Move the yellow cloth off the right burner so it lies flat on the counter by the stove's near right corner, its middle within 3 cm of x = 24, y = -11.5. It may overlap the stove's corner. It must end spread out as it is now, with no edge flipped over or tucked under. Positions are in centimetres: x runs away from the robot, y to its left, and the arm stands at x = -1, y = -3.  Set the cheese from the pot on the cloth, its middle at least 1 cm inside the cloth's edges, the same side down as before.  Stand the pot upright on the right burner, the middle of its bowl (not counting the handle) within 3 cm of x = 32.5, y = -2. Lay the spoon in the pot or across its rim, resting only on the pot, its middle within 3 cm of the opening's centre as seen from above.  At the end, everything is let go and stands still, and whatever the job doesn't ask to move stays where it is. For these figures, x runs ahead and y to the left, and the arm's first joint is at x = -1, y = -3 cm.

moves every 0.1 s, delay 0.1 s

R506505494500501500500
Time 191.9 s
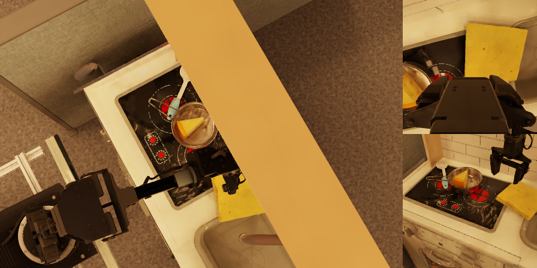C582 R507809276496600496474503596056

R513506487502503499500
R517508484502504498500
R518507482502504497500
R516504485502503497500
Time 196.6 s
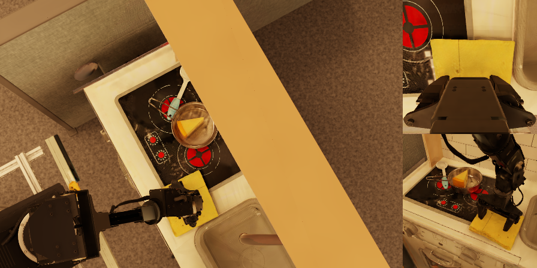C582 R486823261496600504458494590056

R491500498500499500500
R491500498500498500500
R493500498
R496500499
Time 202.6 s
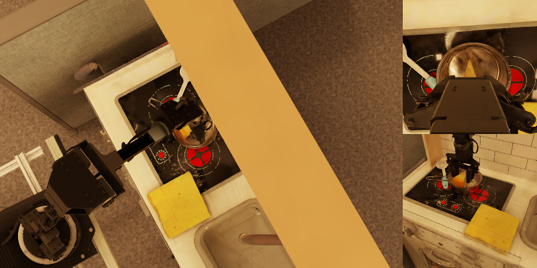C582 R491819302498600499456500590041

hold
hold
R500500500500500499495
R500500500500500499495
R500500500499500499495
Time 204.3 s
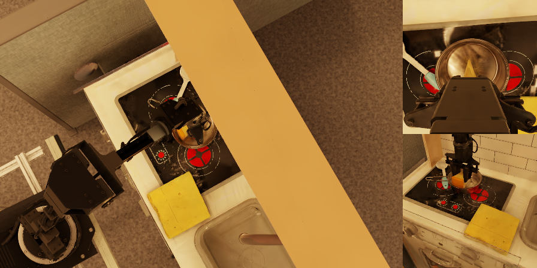C582 R489816301496600497457501590026

R502470482502498498500
R500486469501496498500
R498495463
R499498462501499499500
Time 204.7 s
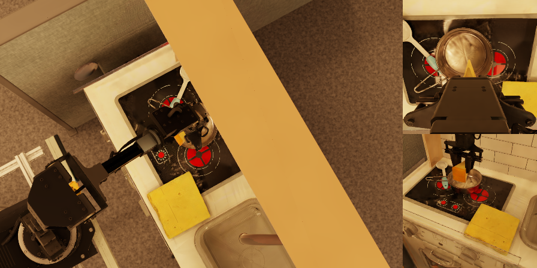C582 R488807295496600497452500588027

R499500461501498498500
R498501460501498499500
R500499475
R501499474500501499500
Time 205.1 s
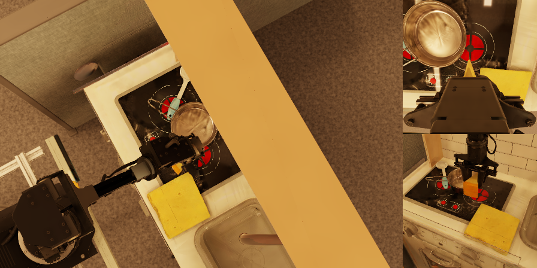C582 R487808281496600498448500586027

R498502468500498499500
R497502461501498499500
R500500474
R500505479
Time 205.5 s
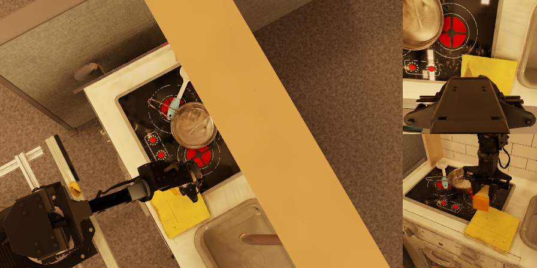C582 R486809270496600498445500583027

R499510480500499499500
R498510478
R499508482
R499506487500500499500
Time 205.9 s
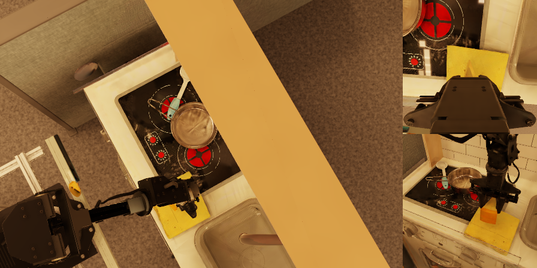C582 R485812263497600498444500583027

R500507493
R501508497
R500508498
R499508498
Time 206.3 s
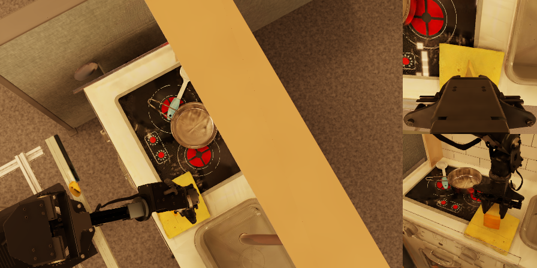C582 R485814261499600498444501583027

R500508498
R501508498
R500507498
R499504498
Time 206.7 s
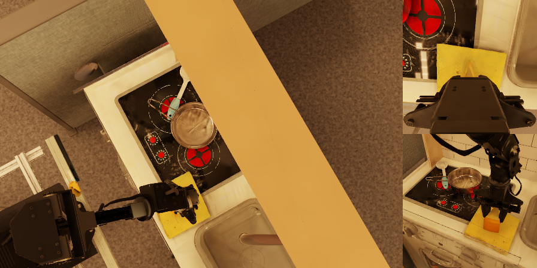C582 R485817261499600498444501583027

R500502498
hold
hold
hold
hold
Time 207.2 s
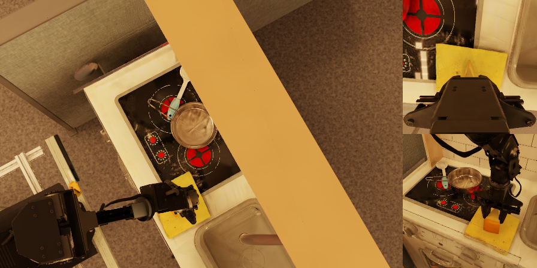C582 R485818261499600498444501583027

hold
hold
hold
hold
R500500500500500500520
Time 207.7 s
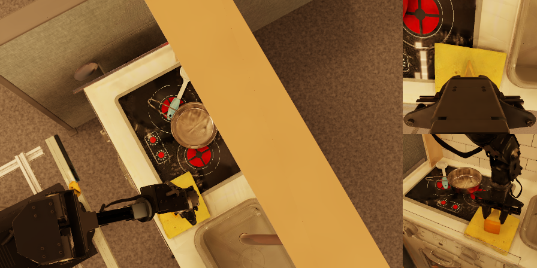C582 R485818260499600498444501583027

R500500500500500500520
R500500500500500500512
hold
hold
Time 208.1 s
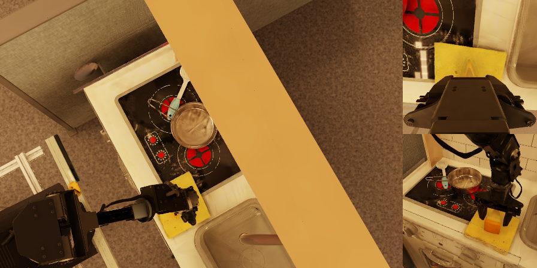C582 R485818260499600498444501583046

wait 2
R501487501
R502476501
R503467507
R509460514501499498500
R512474526501498498500
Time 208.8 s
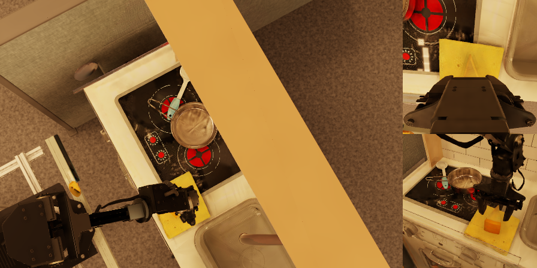C582 R485811260496600497444500583046

R514490535500497498500
R511499536500496500500
R510502536500495501500
R511502537499496501500
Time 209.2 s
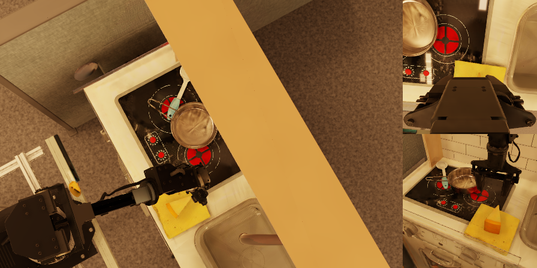C582 R491806271500600499442501582046

R511502536499496501500
R509503532500496501500
R507503527
R506503523
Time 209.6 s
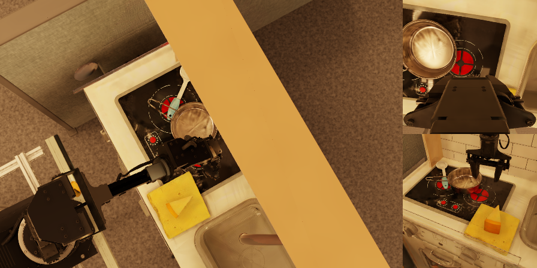C582 R496807283500600499439501579046

R504502520499498501500
R503501517
R501500511
R499502507
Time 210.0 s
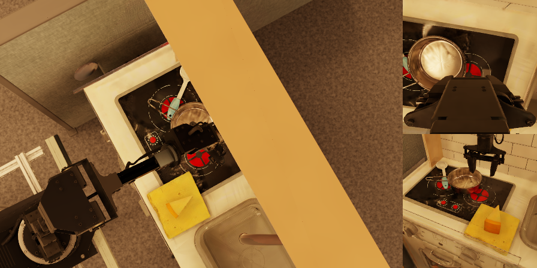C582 R498808289499600499438501578046

R500504506
R500506506
R500506506
R501505507
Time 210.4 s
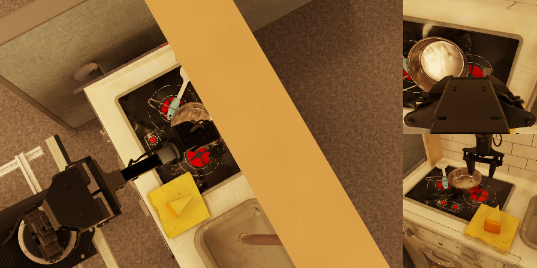C582 R498811290497600497438500578046

R501505507500499499500
R501501506
R501499505
R501498504
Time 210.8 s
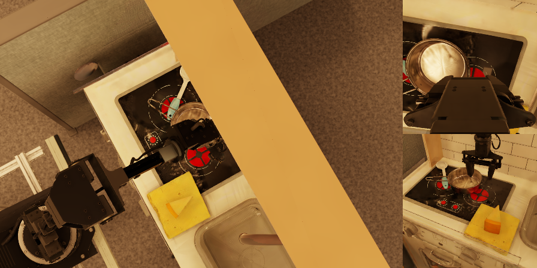C582 R498813291497600497438500578046

R501498504
R500498504
R500498504
R500498504
R500498504
R500498504
R501498503
R501499502
hold
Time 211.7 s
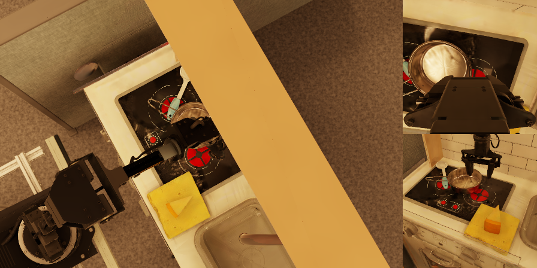C582 R498812292498600498437500578046

hold
hold
R500507501500500500485
R499513500500500500485
R499516499500500500491
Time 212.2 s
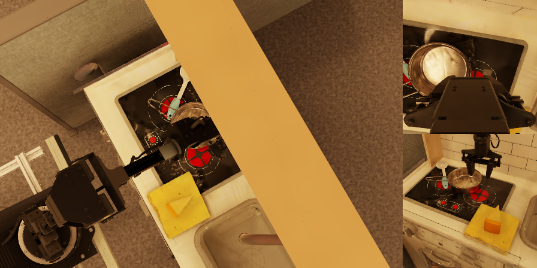C582 R499813292499600498437501578036

R498511499
R497510498
R498510499
R497510498
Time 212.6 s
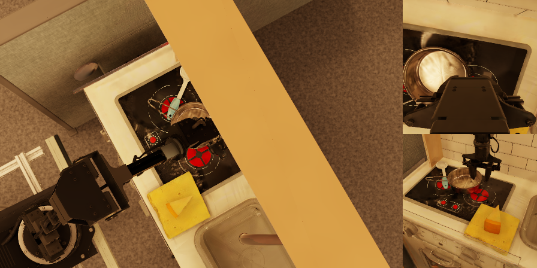C582 R500817293500600499437501578031

R497510498
R497510498
R498509499
R498506499
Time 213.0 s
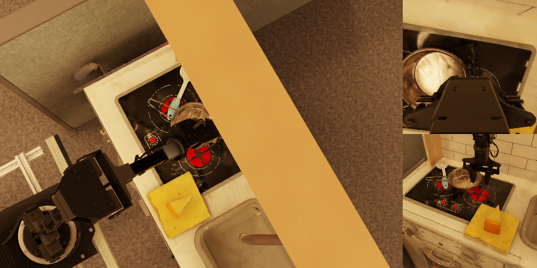C582 R499820293500600499437501578031

R497503498
R498502499
R498501499
R498502499
R498502499
R498501498
R498501498
R498501499
R498501499
R498502499
R498502498
R498502499
R499501499499500501469
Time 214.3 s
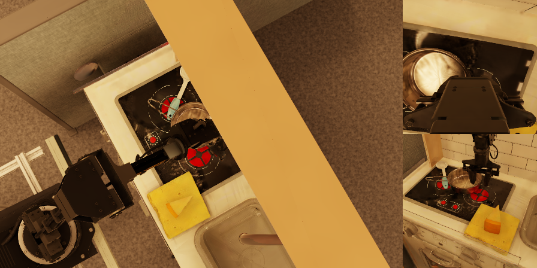C582 R499820293500600499437501578031

R500500500500500501469
R499501500500500501483
R498501499499500501494
R498501499499500501494
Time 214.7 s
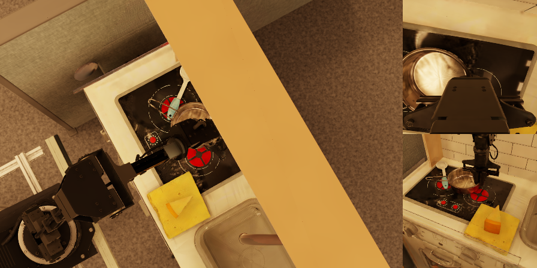C582 R499821293500600498437501578007

R499501498499500501494
R499501499
R499502499
hold
R498502499
R498502499
hold
R499501499
R499501499
R499502499
R499502499
R499501499
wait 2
R499491498
R500481496
R504478486500494500494
R509479479501490499494
R507485483501494499494
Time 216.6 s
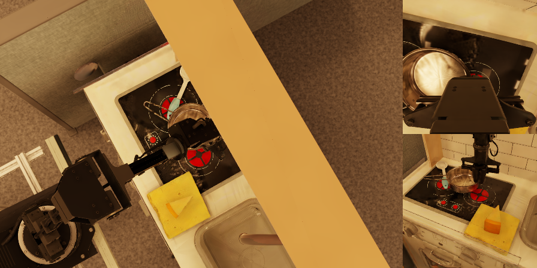C582 R498817291497600497432500573007

R507497482501496499494
R505505484500494499494
R505507485500495500494
R504508487500496500494
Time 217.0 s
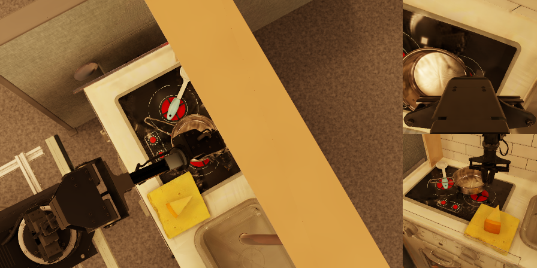C582 R501815286498600497426501567007

R503505491
R501505494
R500507496
R500508497
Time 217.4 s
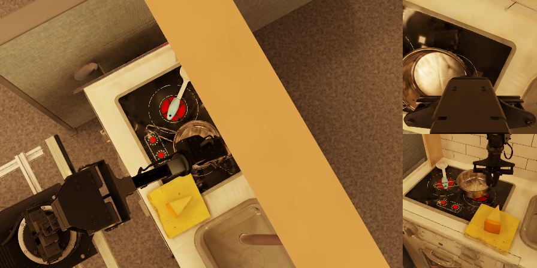C582 R502817284499600497424501565007

R500508497
R500508497
R500506497
R500503497
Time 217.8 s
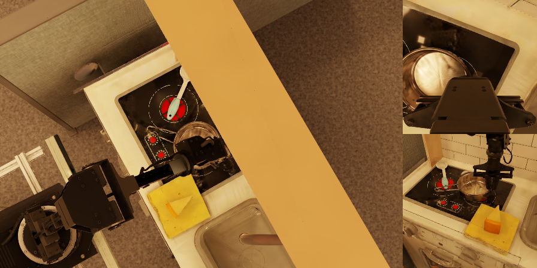C582 R502820284499600497424501565007

R500501497
R500501497
R501500497
R500501497
R500501497
R500501497
R501500497
R500501497
R500501497
R500501497
R500501497
R500501497
R500500498
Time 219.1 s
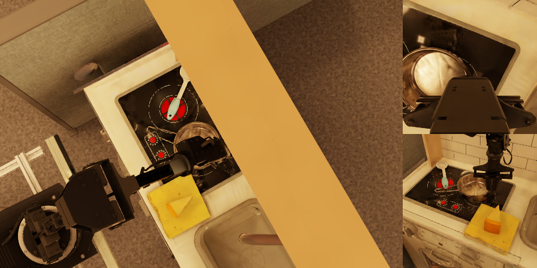C582 R502820284499600498424501565007

R500500498
hold
R500500498500500500524
R500500498500500500524
R500500499500500500518
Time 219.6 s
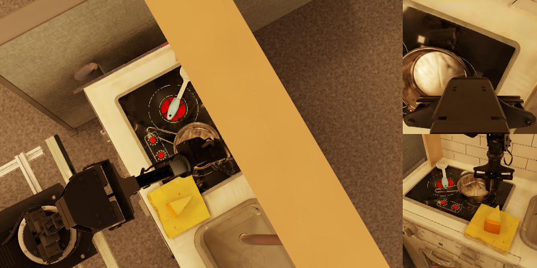C582 R502821283499600498424501565020

hold
hold
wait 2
R501487501
R501475501
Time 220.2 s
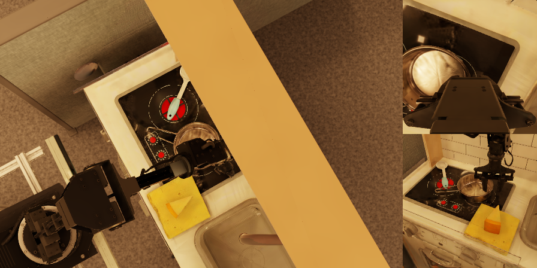C582 R502821283499600497424501565030

R494470511500497500500
R489467522501494498500
R484479529501493498500
R479491536500491499500
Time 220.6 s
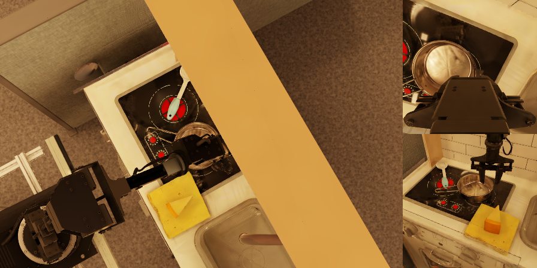C582 R499812285498600497422500563030

R479497535500491500500
R479498534500491500500
R478499534500491500500
R478499534500491500500
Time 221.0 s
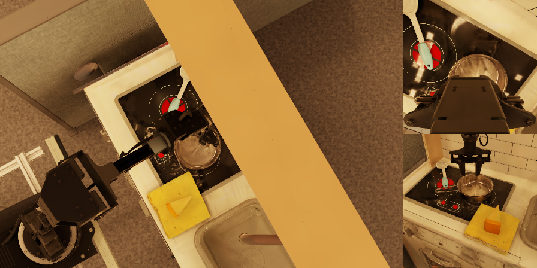C582 R492811297499600498416500554030

R481499532500492500500
R483501527499493500500
R485502521499495500500
R487501518500496500500
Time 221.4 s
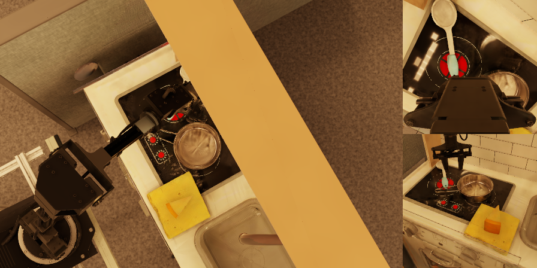C582 R486811308500600498411501545030

R490500515500496500500
R494499510
R496502507
R497505505
